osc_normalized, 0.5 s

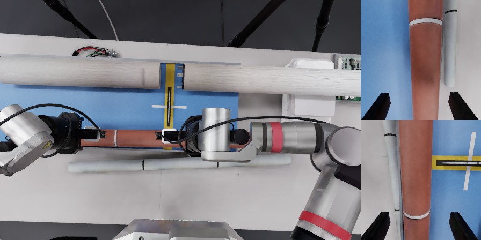R 246 -39 229, -9 15 -98, 100 3 -9, 78. L 239 318 227, -7 -16 -98, -100 -3 8, 78. Camera 309 23 1095, -1 -2 -100, 5 -100 2

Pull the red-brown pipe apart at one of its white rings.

[-0.023, 0.037, 0.002, 0.000, 0.000, 0.000, -0.81, -0.023, -0.003, -0.002, 0.000, 0.000, 0.000, -0.81]
